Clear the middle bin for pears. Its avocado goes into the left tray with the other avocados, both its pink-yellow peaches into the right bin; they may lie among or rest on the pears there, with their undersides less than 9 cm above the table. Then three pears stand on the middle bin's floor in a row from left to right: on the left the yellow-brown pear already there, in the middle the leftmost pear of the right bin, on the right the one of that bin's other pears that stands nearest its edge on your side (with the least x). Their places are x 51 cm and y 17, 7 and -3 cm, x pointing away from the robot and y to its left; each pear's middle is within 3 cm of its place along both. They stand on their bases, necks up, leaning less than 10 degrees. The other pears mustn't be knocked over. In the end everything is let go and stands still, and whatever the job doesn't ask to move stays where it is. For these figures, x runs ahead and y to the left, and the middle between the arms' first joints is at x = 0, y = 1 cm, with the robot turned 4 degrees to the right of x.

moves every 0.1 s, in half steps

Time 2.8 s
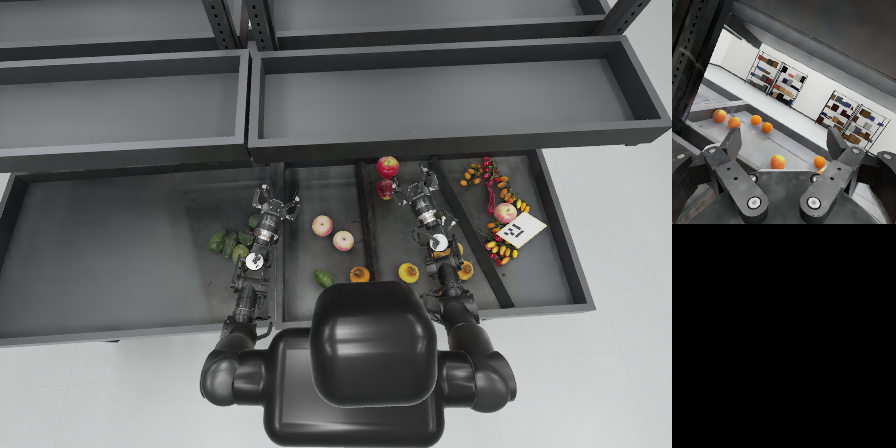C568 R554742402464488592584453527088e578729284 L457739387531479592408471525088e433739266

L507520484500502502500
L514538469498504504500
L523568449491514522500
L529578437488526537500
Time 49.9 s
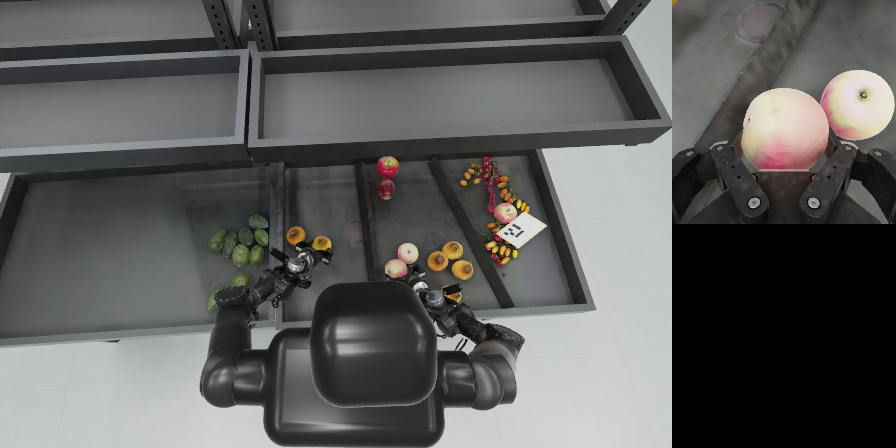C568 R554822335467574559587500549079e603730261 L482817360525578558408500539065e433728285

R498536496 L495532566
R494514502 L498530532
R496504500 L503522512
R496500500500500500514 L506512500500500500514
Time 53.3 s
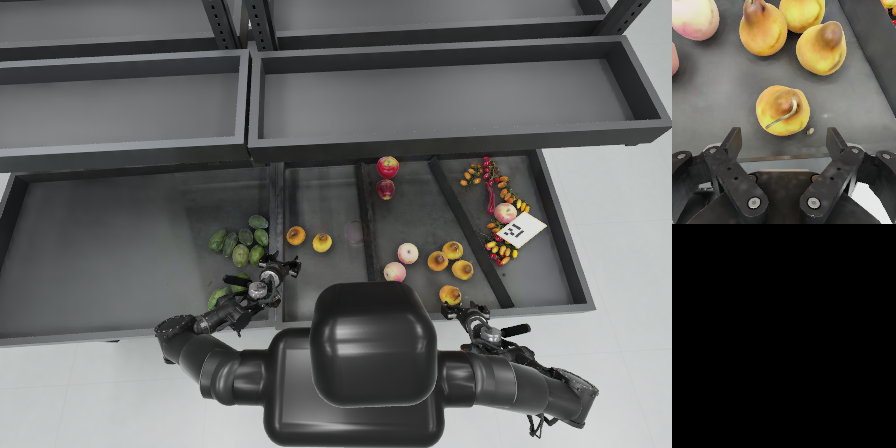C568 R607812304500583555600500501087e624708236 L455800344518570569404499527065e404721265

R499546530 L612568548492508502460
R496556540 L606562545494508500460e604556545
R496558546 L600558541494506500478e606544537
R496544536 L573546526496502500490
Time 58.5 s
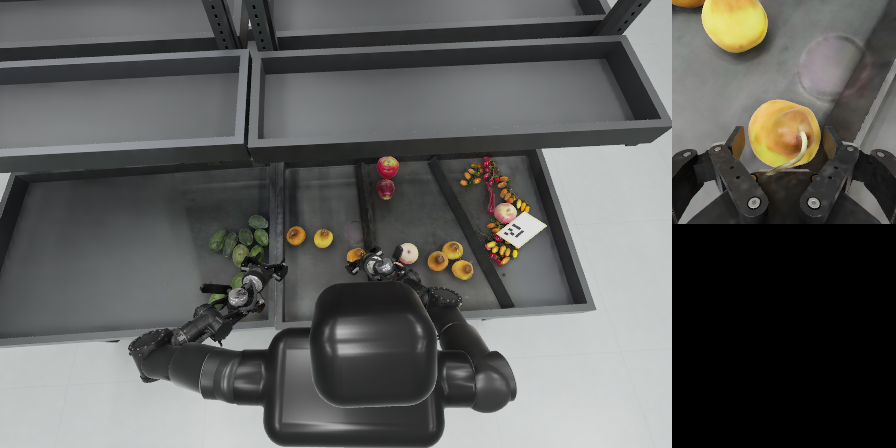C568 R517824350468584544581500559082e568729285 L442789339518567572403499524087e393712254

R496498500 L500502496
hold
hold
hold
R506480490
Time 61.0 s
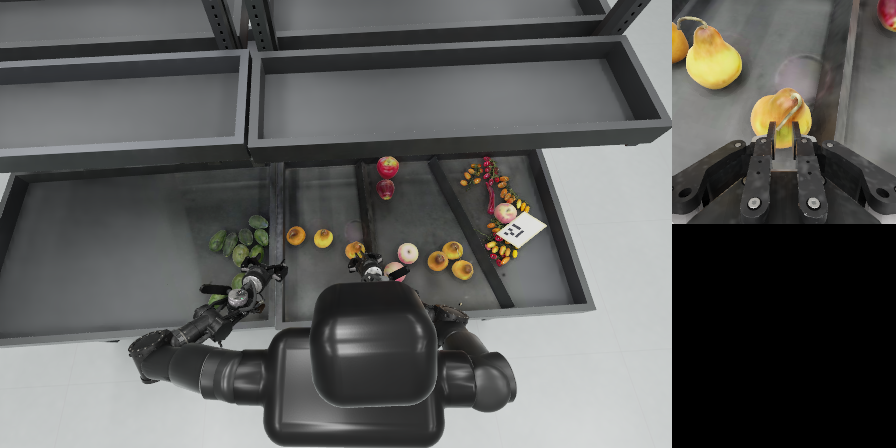C568 R519817351476571566594500534019e573735275 L442789338518567572403500524087e393712254

R498496534502488500500
R498496534500488500500
R498494534500486500500
R498494534502486500500
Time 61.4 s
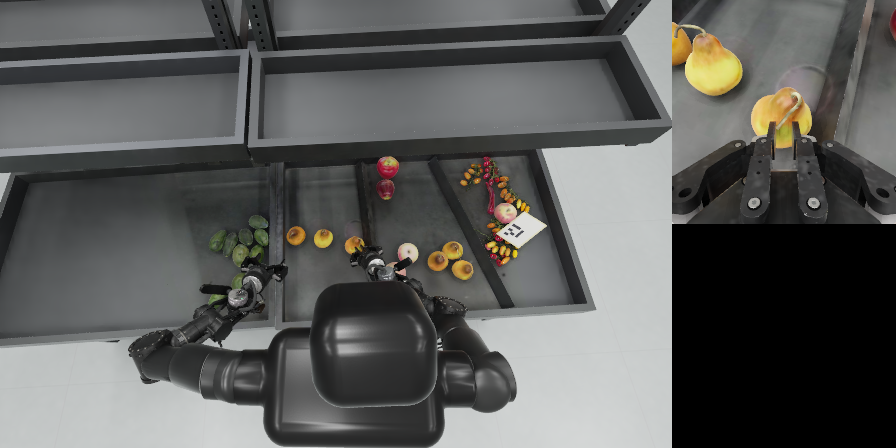C568 R519817357470571563590501543019e571732280 L442789338518567572403500524087e393712254

R498494536502488498500
R496496532502490498500
R495494530502492500500
R495496518
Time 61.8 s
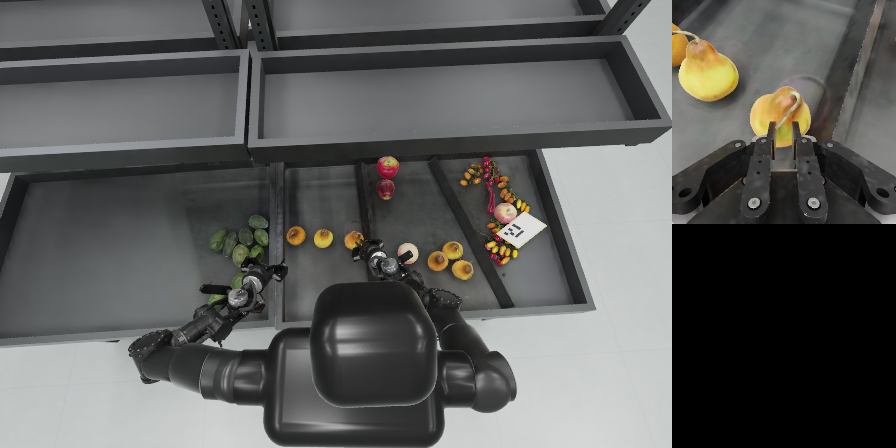C568 R519817362466571561588500548019e568729284 L442789338518567572403500524087e393712254

R496494510
R494496504
R496496502
R498496504
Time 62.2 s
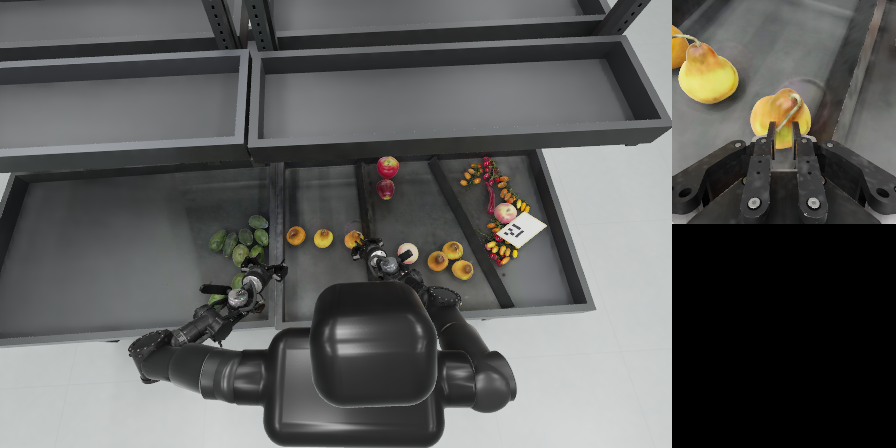C568 R519817363466571562587500549019e567728285 L442789338518567572403500524087e393712254

R498496502
hold
hold
hold
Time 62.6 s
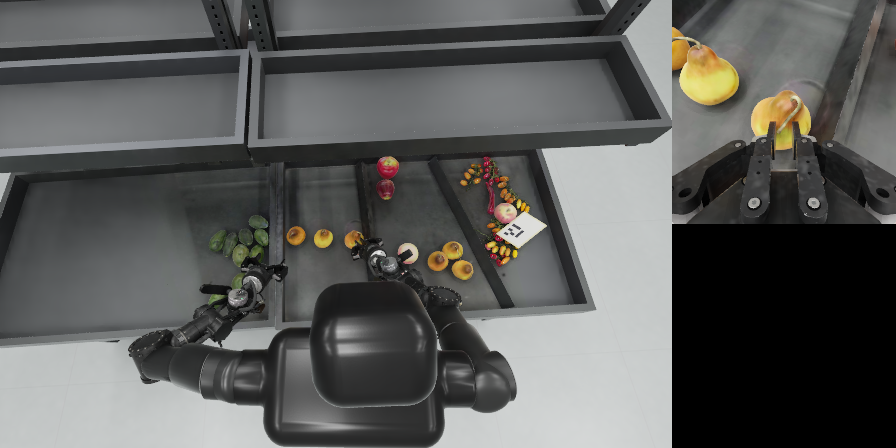C568 R519817363466571562587500549019e569728285 L442789338518567572403500524087e393712254

hold
R504478492
R511456483
R538434468502504502500
R560422459502510500500
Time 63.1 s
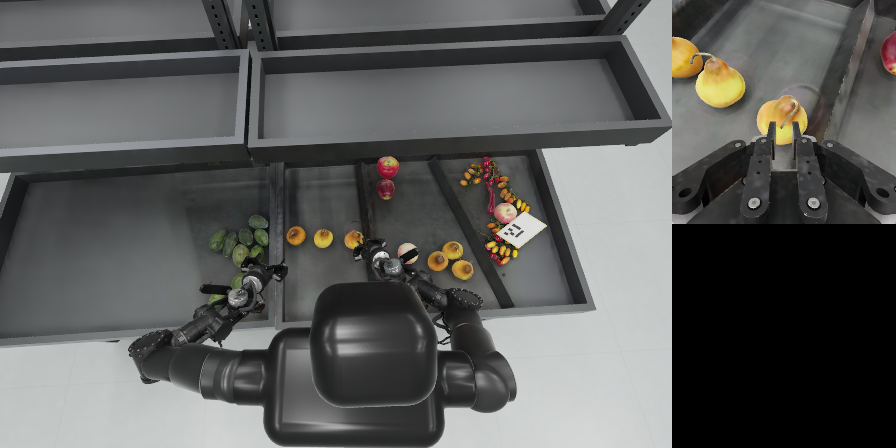C568 R522805359467570563588500547019e583728282 L442789338518567572403500524087e393712254

R586426452504520500540
R603430451506528502540
R603446447504526502540
R592452452504522502537e568496423
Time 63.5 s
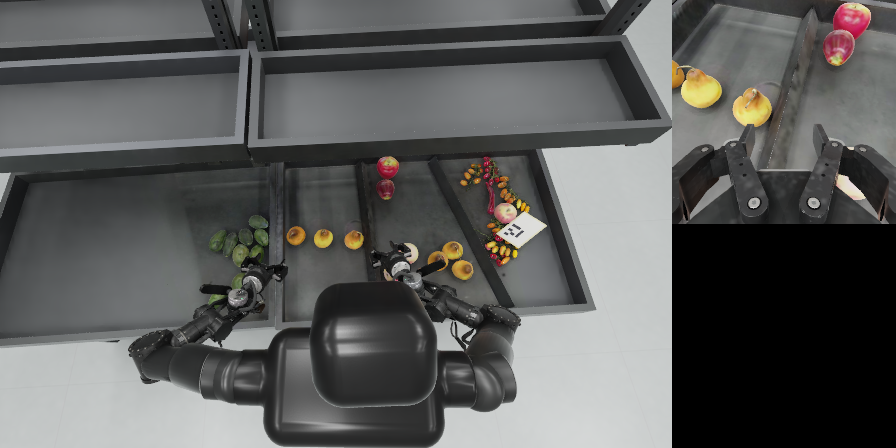C568 R541790350478567571595499530070e602726272 L442789338518567572403500524087e393712254

R568464465502512502524e547498436
R544482468498504500511
R521492483
R508498496
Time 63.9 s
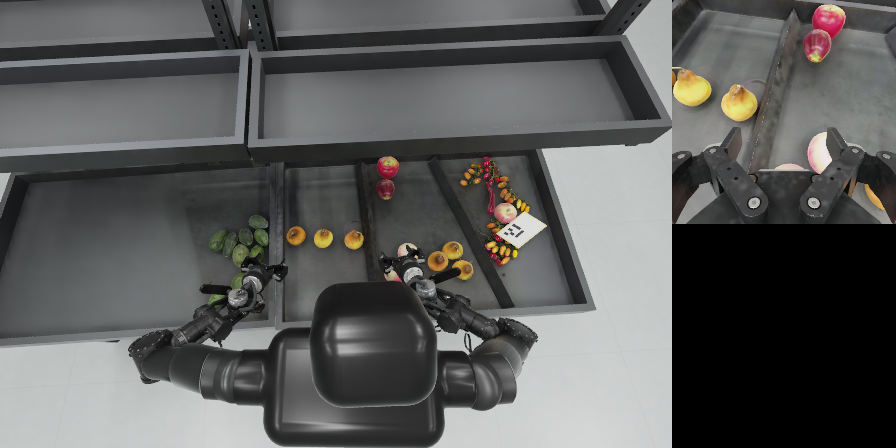C568 R548786345480566572596500527087e608725264 L442789338518567572403500524087e393712254

hold
hold
hold
hold
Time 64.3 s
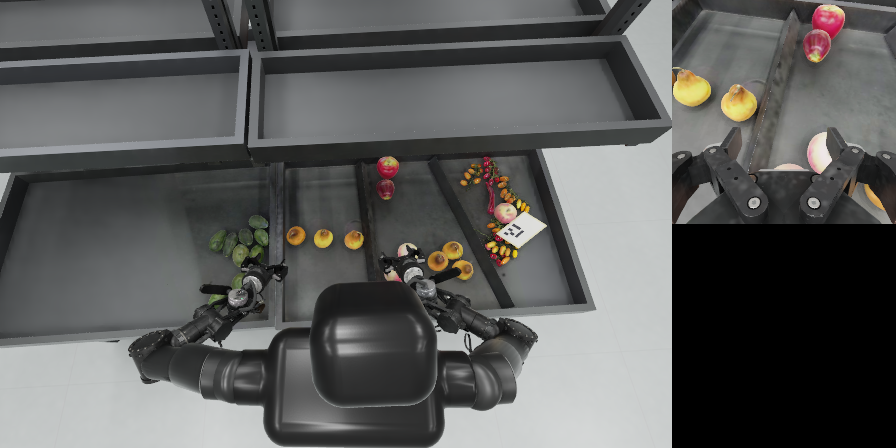C568 R548786345480566572596500527087e608725264 L442789338518567572403500524087e393712254

hold
hold
hold
hold
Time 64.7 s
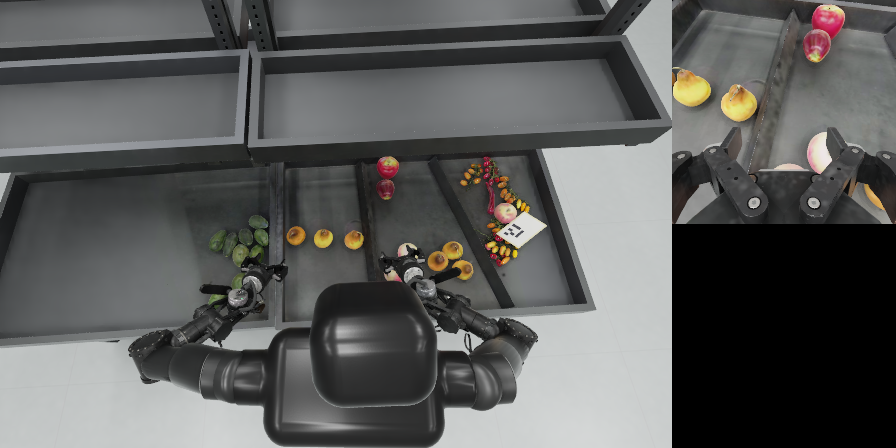C568 R548786345480566572596500527087e608725264 L442789338518567572403500524087e393712254

hold
hold
hold
hold
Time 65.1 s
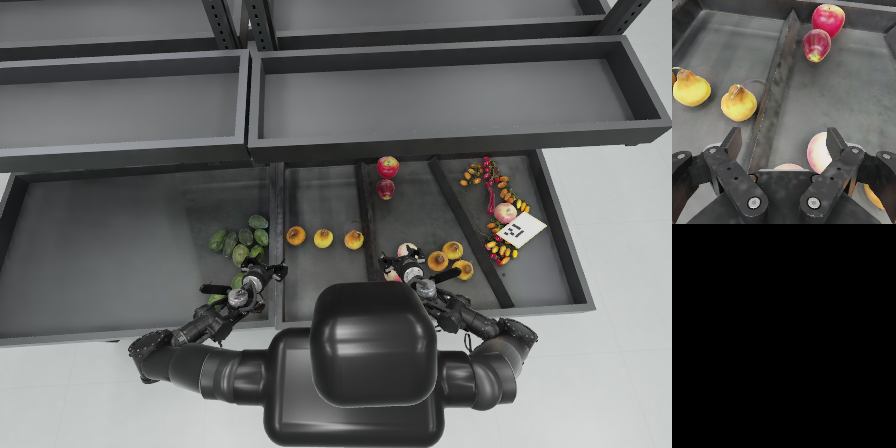C568 R548786345480566572596500527087e608725264 L442789338518567572403500524087e393712254

done
